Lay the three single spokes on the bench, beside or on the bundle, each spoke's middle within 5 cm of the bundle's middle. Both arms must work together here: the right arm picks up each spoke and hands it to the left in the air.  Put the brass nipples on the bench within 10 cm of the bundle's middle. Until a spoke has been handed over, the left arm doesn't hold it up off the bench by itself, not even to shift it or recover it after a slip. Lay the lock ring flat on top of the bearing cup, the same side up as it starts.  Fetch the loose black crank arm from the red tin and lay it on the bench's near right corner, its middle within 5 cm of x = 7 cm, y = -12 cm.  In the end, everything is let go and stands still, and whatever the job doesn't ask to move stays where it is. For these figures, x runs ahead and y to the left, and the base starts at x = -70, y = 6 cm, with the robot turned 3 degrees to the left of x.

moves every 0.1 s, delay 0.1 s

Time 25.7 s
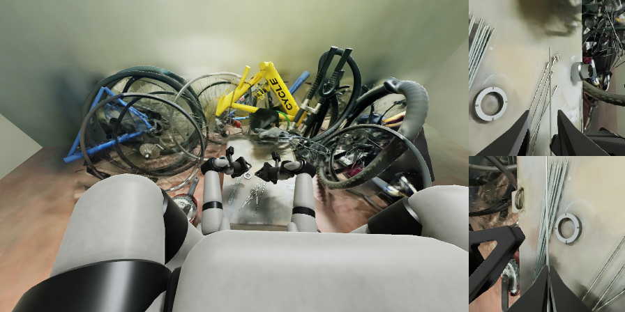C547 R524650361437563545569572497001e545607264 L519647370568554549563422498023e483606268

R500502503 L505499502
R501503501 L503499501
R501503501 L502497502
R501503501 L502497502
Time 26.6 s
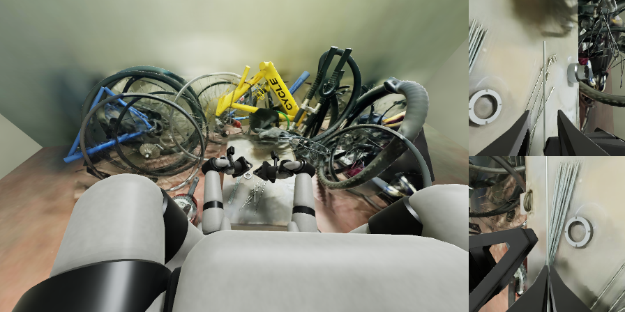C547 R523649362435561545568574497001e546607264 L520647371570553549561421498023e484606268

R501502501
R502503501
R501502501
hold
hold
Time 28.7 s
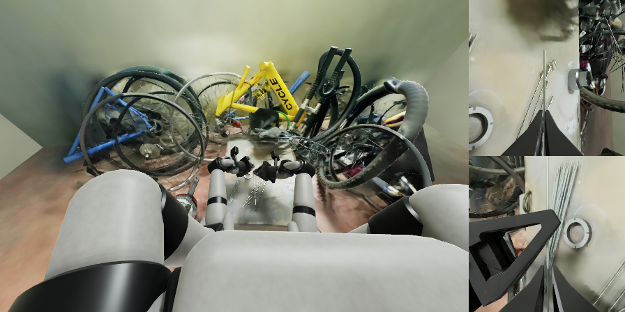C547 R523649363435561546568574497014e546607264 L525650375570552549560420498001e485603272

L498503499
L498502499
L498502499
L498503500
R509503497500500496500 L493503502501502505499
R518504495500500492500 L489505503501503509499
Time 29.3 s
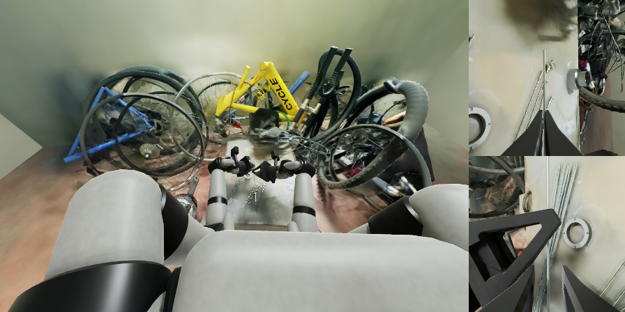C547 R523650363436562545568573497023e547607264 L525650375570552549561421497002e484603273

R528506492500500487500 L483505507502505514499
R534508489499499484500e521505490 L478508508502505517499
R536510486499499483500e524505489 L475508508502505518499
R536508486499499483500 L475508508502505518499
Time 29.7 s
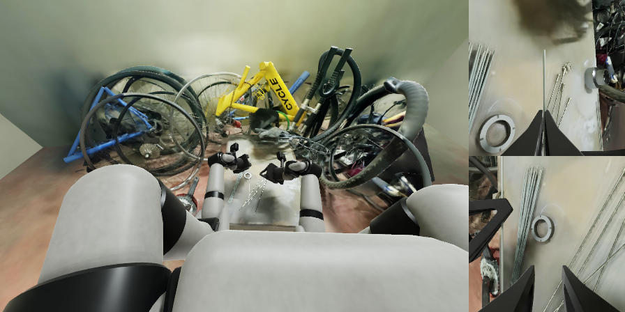C547 R535652360448572546580560496023e551608261 L520651378563562547573433491001e480601276

R534507488500499483500 L476508508502506518499
R534508487499498483500 L475508509502506519499
R536509487499499483500 L476508509502505519499
R537508487499499483500 L477508510503505518499
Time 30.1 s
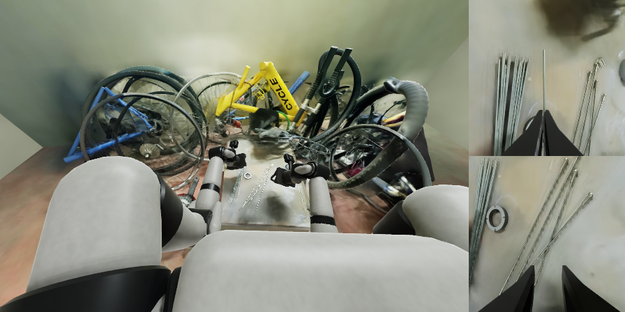C547 R549655355465582545591541497023e559609257 L512654381550574544586453482001e475598281

R535508487499499483500 L480510508503505517499
R536508487499499482500 L480512507502504516499
R536508488500499482500 L483519506501502510499
R536508489500499483500 L486526506501500504499
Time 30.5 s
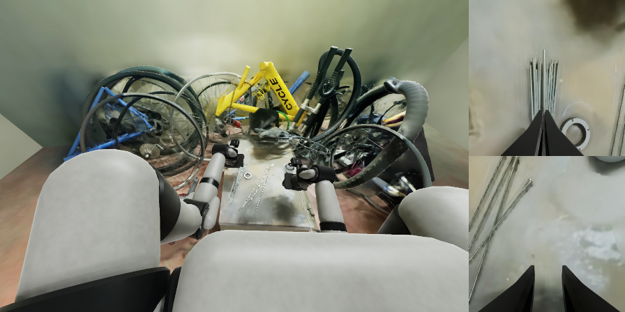C547 R565659350487589543599516497023e566609252 L506659384535582545593474474001e472595285

R533510491500500486500 L491521502
R529512494500500490500 L495513500
R524515496500499495500 L498504503
R520516497 L498503502
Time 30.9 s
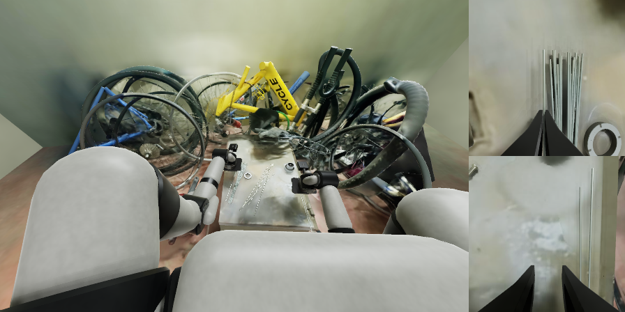C547 R575662347499590544600503497023e571609249 L504665384534583544593475474001e472593287

R514511498 L499503501
R505504499 L499501502500500500514
L499500502500500500510
L499499502501500499507
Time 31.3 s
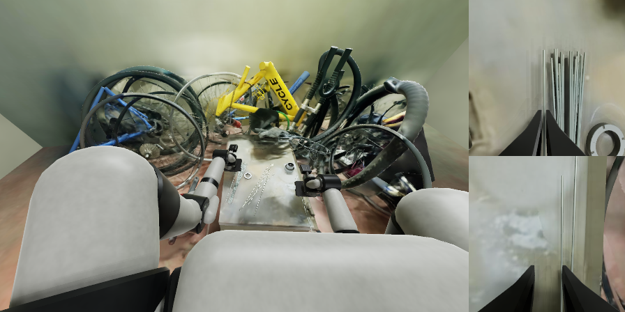C547 R579666346500590543600502498023e574608248 L504666384534583544593475474007e472593287

L499500501
L498501501
L498500501
L498494501499500494500
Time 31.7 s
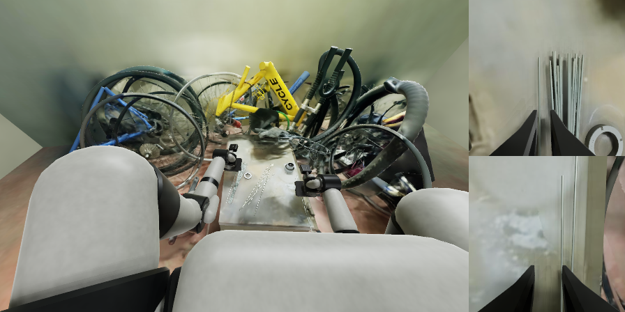C547 R579666346499590543600502498023e574608248 L504666384535583544593475474011e472593288

L499488501498500489500
L496489500497499489500
L495495499498499494500
L498494500498500495500
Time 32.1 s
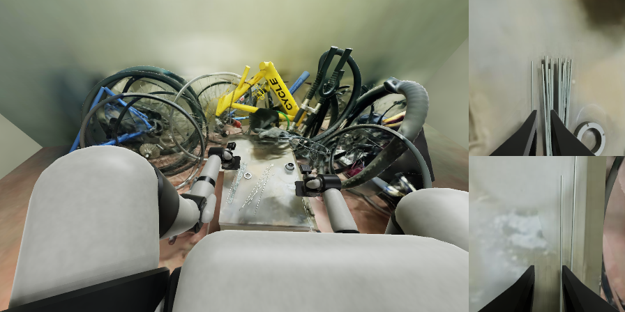C547 R580666346500590543600501498023e574608248 L505663384544579542590464475011e471593287

L500492500498500493500
L497492501498500493500
L496493500498500493500
L497492500498500493500
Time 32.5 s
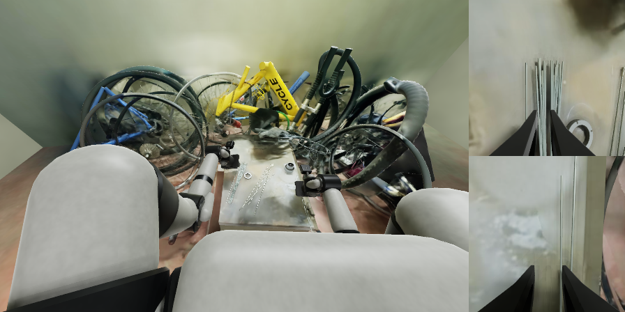C547 R580666346500590543600501498023e574608248 L505660384551576540586456475011e469592288

L497495499498499495500
L497497500
L498499500
L498500500
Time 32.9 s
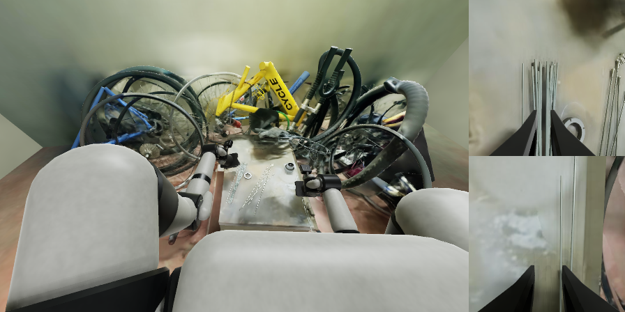C547 R580666346500590543600501498023e574608248 L505658384554574539584451477011e469592288

L498500500
L498500500
L498499500
L498499500
hold
L498500500
L498500500
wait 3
R501502500
R501503500
R502504501
R502505501
R502505500
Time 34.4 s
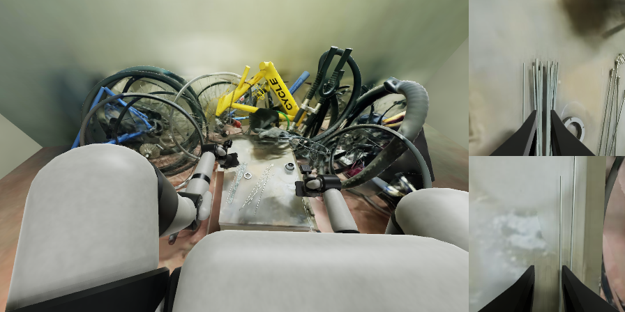C547 R580666346499590543600501498023e574608248 L504658384554574539584450477011e468592288

R501504500
R501504500
R501504500
R500504500
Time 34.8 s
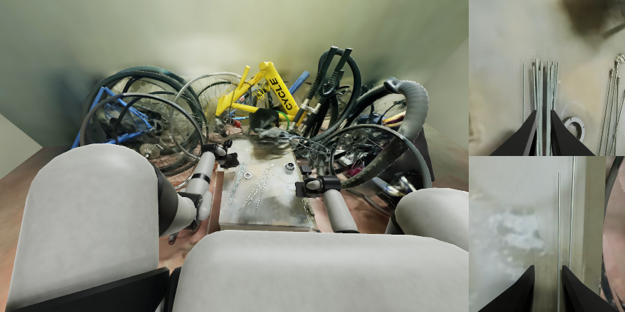C547 R580667346500590543600501498023e575608248 L504658384554574539584450477011e468592288

R500504500
R499504500
R499505500
R499505500
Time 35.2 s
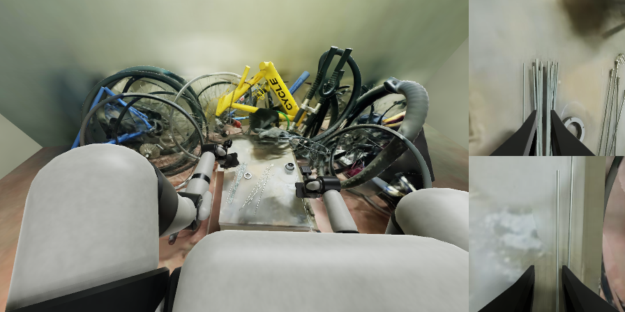C547 R581668346500590543600501498023e575608248 L504658384554574539584450477011e468592288

R499505500
R498504500
R500500500 L500500500
hold
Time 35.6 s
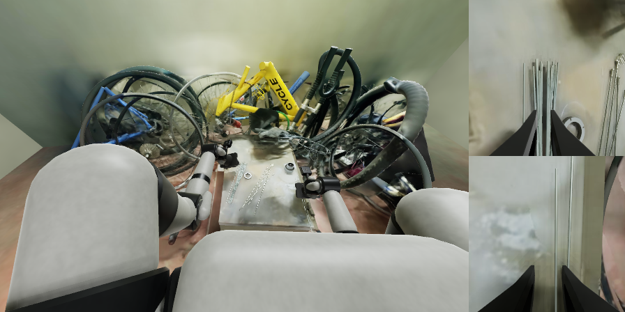C547 R581669346500590543600501498023e575608248 L504658384554574539584450477011e468592288

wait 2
R499502500
R499502500
R499501500500500500476
R499502500500500500476
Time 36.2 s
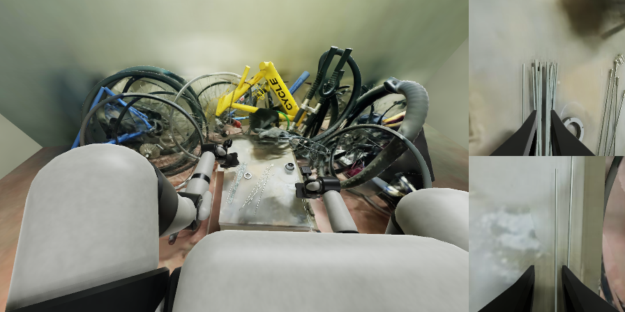C547 R581669346500590543600501498017e575608248 L504657384555574539584450477011e468592288

R499501500500500500490
hold
hold
hold
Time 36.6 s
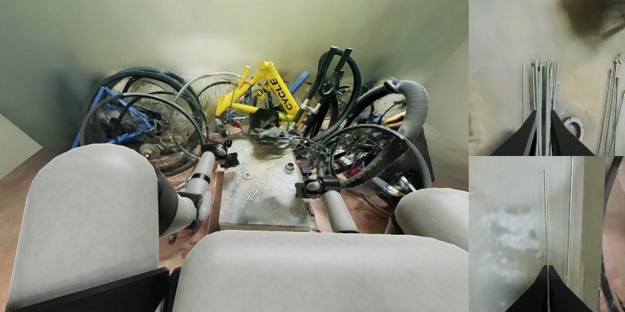C547 R581669346500590543600501498001e575608248 L504657384555574539584450477011e468592288

R496488501500500506499 L505498497500498497513
R493475502500500511499 L510495494499497494513
R482472507501500515499 L514496490499496493508
R470479510501500516499 L517497488498496493500
